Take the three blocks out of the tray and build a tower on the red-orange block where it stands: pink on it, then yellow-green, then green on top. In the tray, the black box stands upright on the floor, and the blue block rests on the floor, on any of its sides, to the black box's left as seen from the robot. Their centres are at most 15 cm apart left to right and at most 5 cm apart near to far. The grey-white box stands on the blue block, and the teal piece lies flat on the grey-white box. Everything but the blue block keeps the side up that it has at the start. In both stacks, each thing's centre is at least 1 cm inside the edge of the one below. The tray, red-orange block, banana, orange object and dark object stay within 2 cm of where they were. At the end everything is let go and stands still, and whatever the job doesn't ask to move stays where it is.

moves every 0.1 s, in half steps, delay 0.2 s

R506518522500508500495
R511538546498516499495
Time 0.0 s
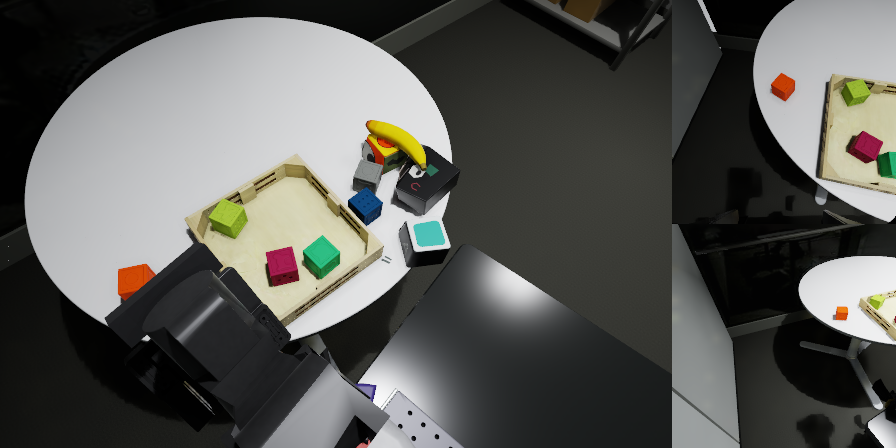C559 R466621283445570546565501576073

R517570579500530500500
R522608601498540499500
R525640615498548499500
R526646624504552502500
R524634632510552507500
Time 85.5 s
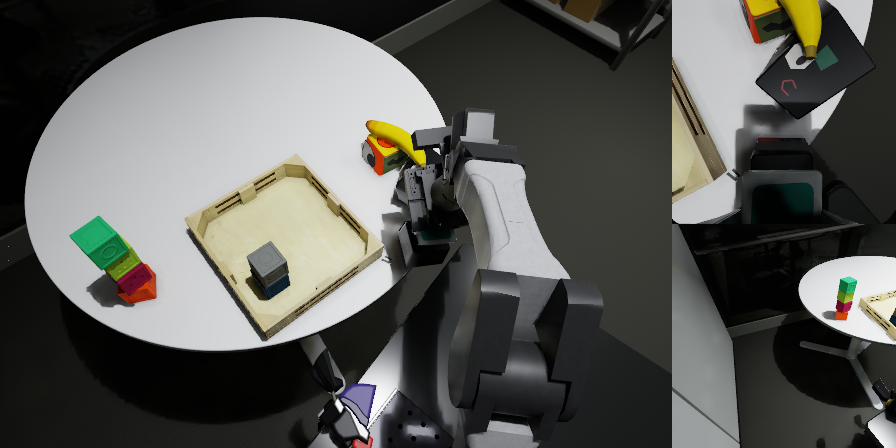C559 R544661349493591541599500517067

R498510499
R490484498504498500500
R479458498509498499500
R437444489507490499500
R396432478507482499500
R352428465504474500500
R329434453500472500500
R331450442496474500500
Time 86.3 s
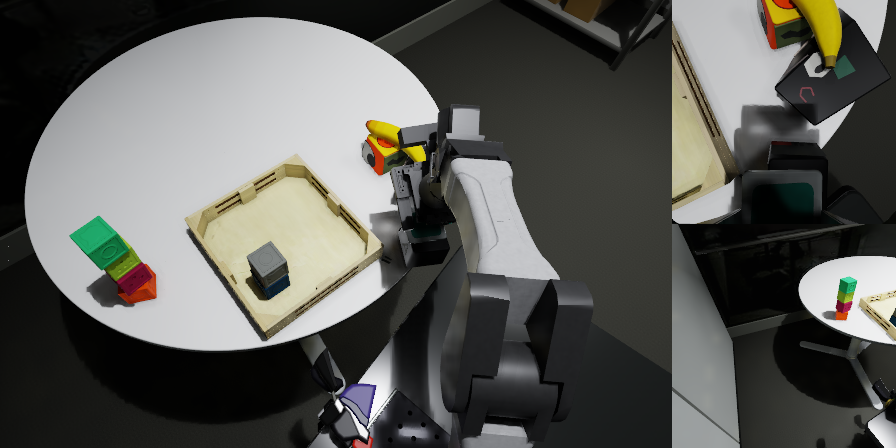C559 R535658349491590542597499523067

R345466436490476498500
R355472438490478498500
R358468444493478497500
R366474456497480497500
R376490460495480496500
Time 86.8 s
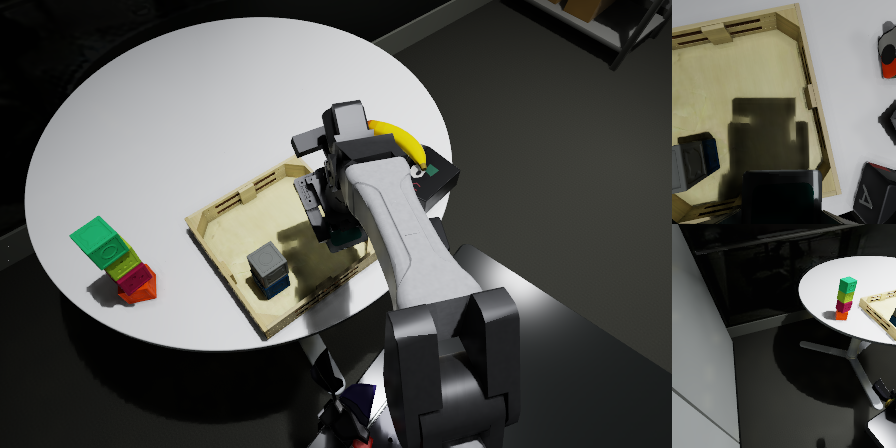C559 R500652342481591536589500546067

R399516462492484494500
R420534464488486493500
R445534466488490493500
R459524474492494494500
R477510482495498496500
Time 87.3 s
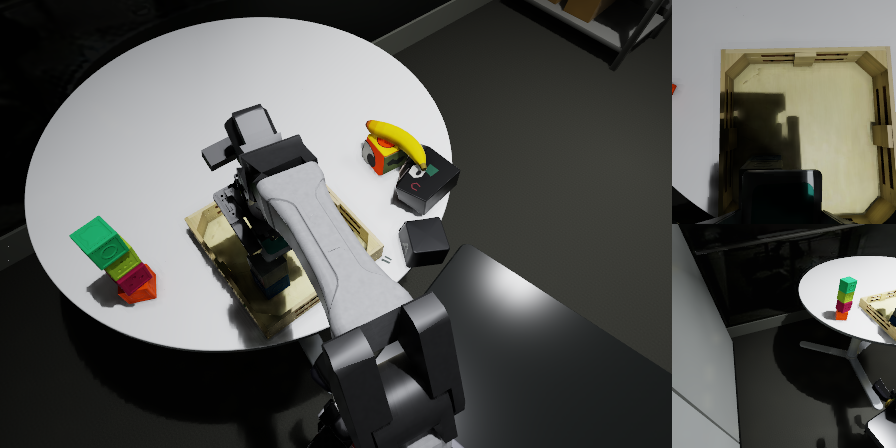C559 R474650336475591534580499560067

R490504487
R499504491
R504506491497504497500
R502506490
R502506490
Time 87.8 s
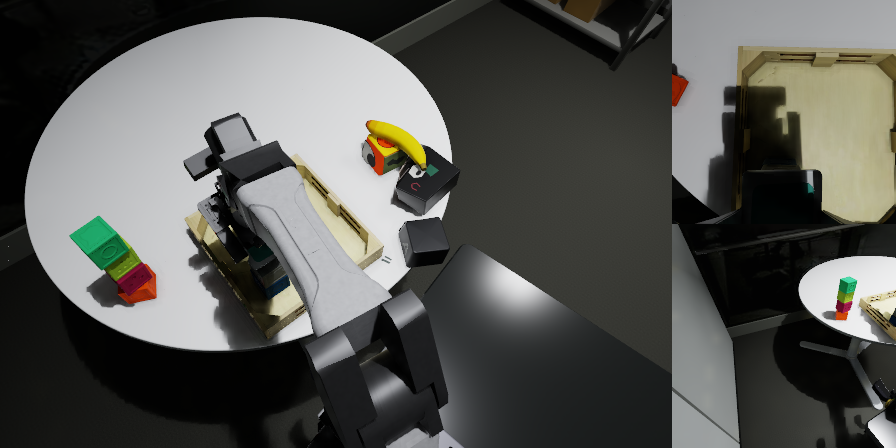C559 R470652335475591532578499563067

R502506490
R500506489
R499504491
R501504492
R502504494
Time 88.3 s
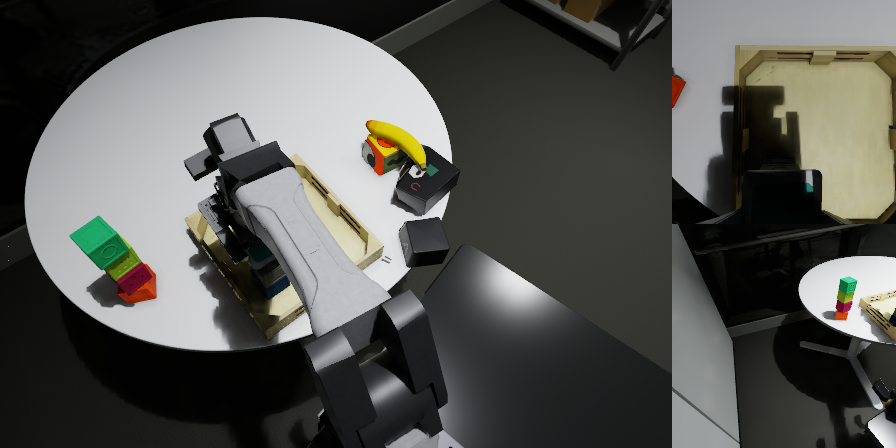C559 R470652334476592532579499562067

R503504497
R503504499
R503504499
R503504499
R503504499
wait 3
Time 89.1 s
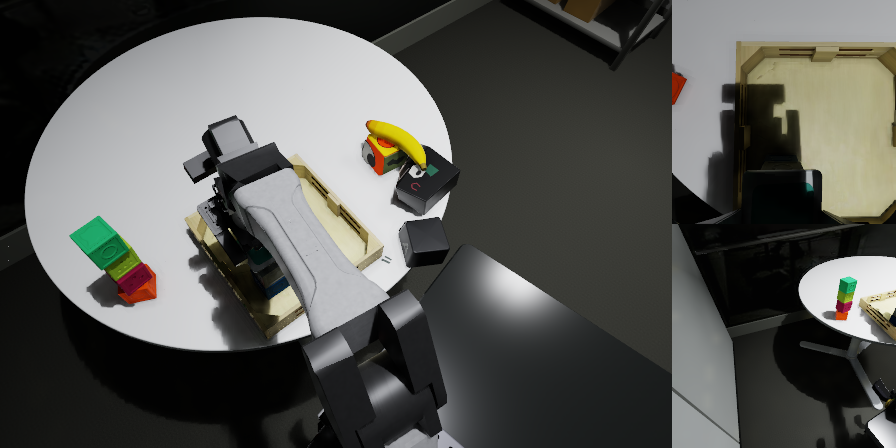C559 R470653334477592531579499562067

hold
R502512501496500498500
R503524499494500498500
R503534499493498497500
R503542499492500494500
R503538499492500494500
R503530499493500497500
R502518501
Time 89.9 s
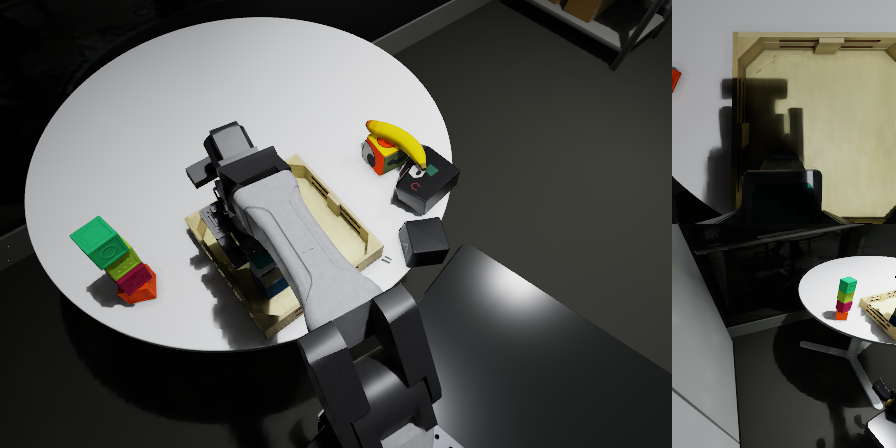C559 R470657333478594528579500562067

R499508502
R498504504
R498504504
R498504504
R498504504
R498504504
R498504504
R498504504
hold
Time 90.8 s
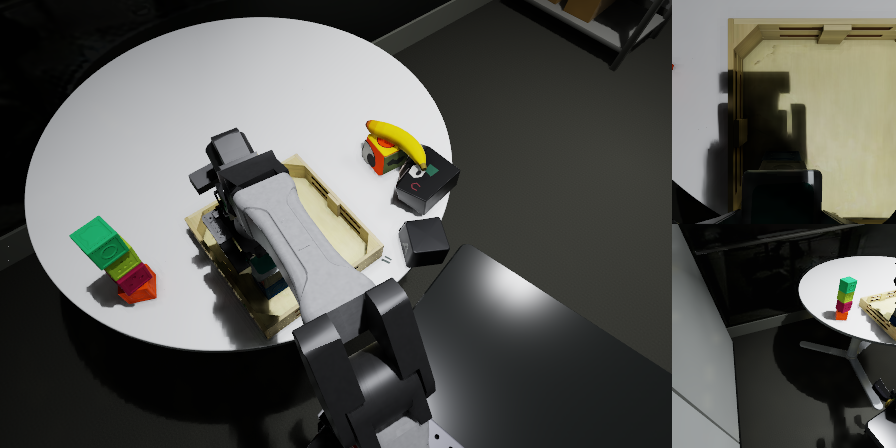C559 R471660333480595525579500562067

R498498504
R497496503
R497496503
R497496503
R498496504
R498496504502498501514
R498496504502498501508
R498496504502498501506
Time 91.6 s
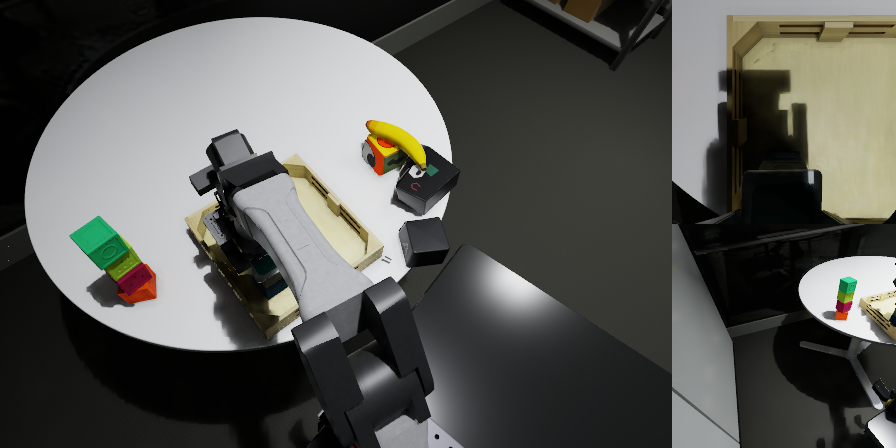C559 R471660333480595525579500562067

R498496504
R498498504
R498498504
R498482506504500502500
R498468506507500503500
R497446507513500505500
R498424506516500509500
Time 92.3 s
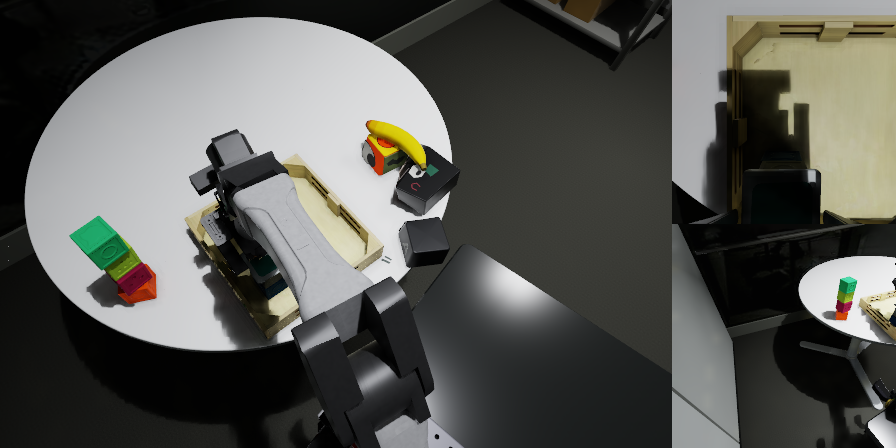C559 R471660333480595525579500562074

R498404506521500511500
R498386506525500513500
R539386516525508513500
R580400525521518511500
R625432533515526506500
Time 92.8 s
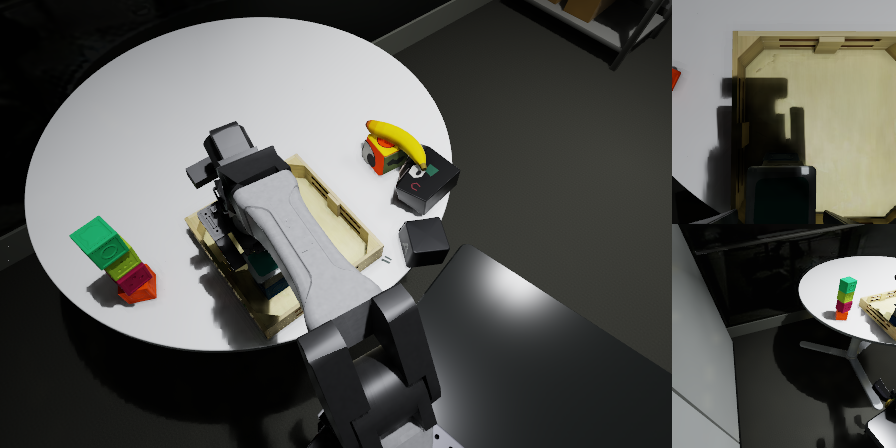C559 R470654333478593530579499562074

R657460538511530505500
R660488537507530503500
R651500533507526503500
R636506534509522504500
R628510537511518505500
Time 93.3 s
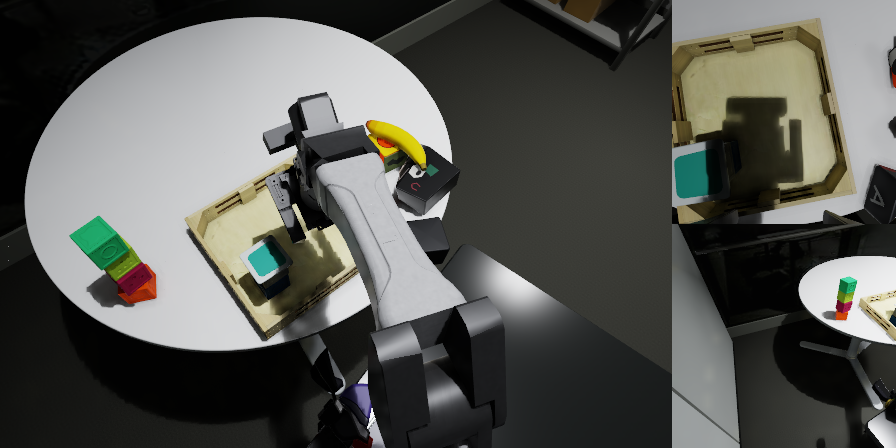C559 R498649341484591537590498543074

R623516539511518505500
R624526540509518504500
R614540538507516503500
R605560534501514503500
R580568527497512503500
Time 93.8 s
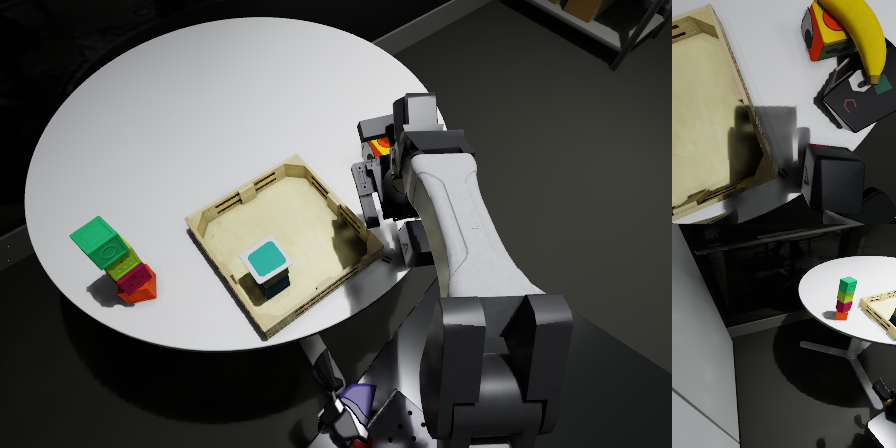C559 R527653347491590542597498525074

R563562525496510505500
R537544525498504504500
R519526527503500503500
R503508523506498502500
R498498521507496503500
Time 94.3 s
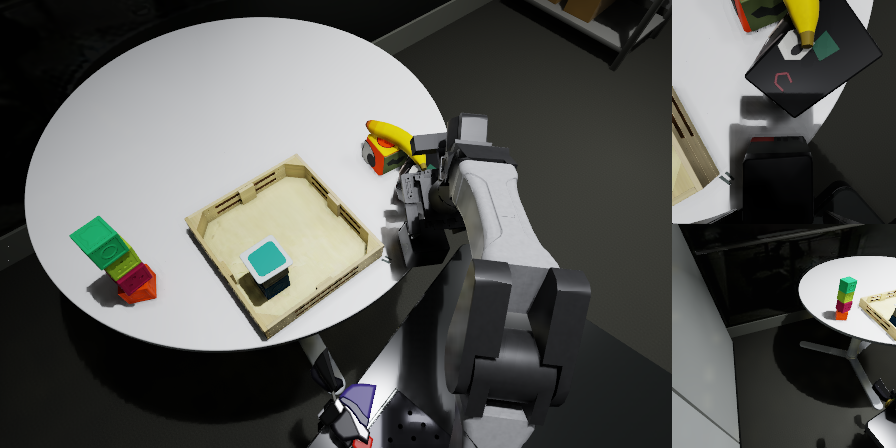C559 R545667349495593537599500514074

R497494518507496503500
R497494516506496502500
R496494516506496502500
R496494516506498502500
R496498509
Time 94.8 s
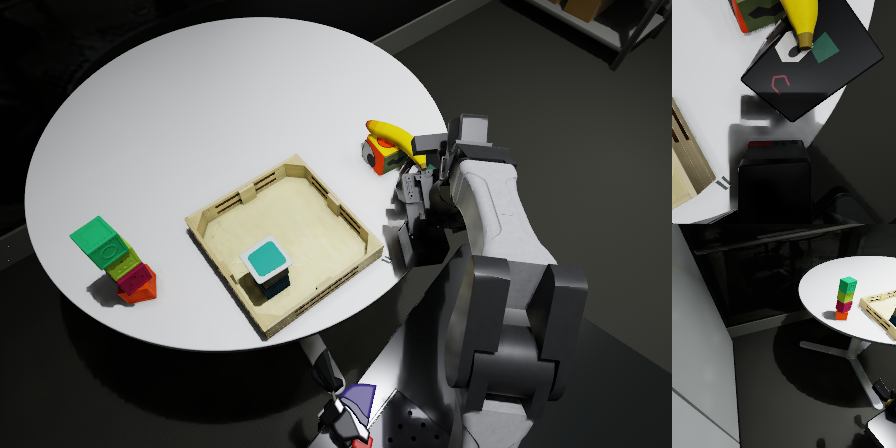C559 R545668350495593537599500515074

R497500507
R498500504
hold
hold
hold
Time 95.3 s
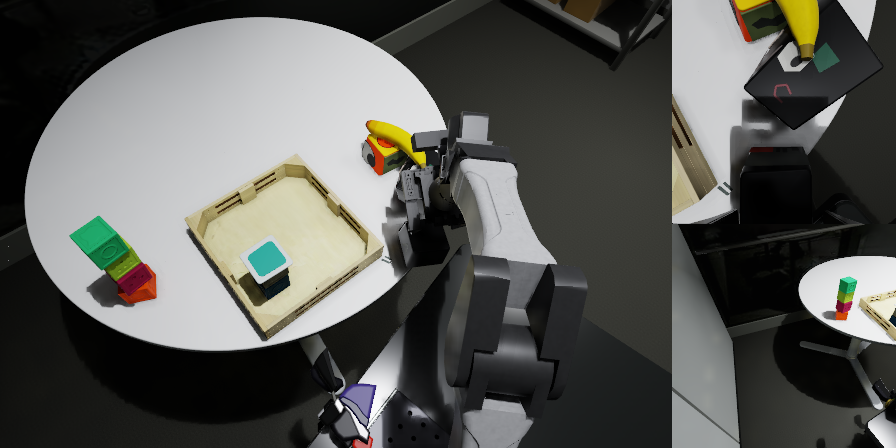C559 R544667352493592539599501515074

R496500500500498500500
R488500502
R489500500
R491500501
R491500501
R491500501
R491500501
R491500501
R492500499
R496500500
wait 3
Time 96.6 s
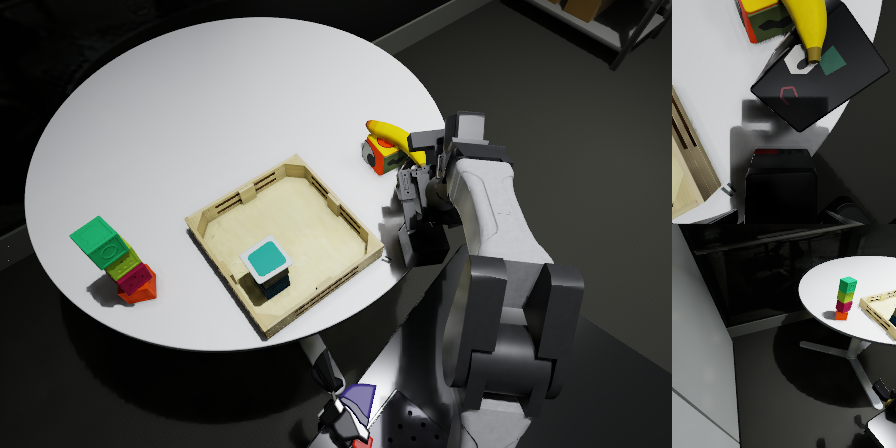C559 R543667352493592539599501516074

R502512496496500498500
R502524494494500500500
R501530492492500499500
R501532492491500501500
R500520494
R502512496
R502502496
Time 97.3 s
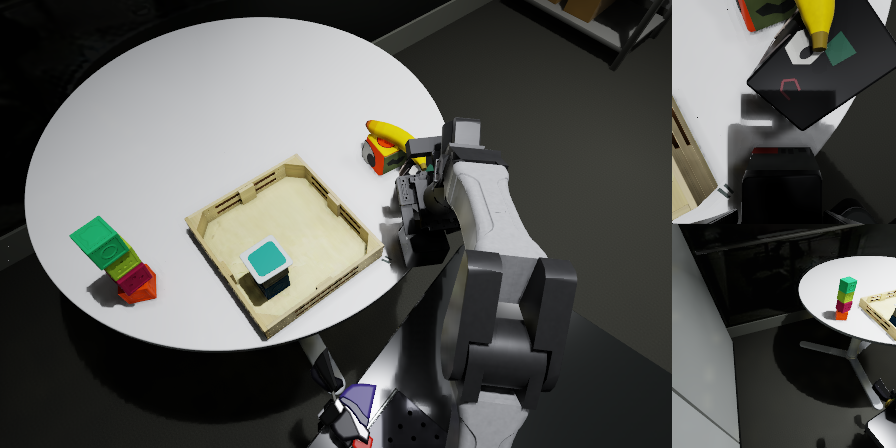C559 R543672352492593536599502516074

hold
hold
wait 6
R501500498500500500460
R502500501500500500460
R502470501505500498460
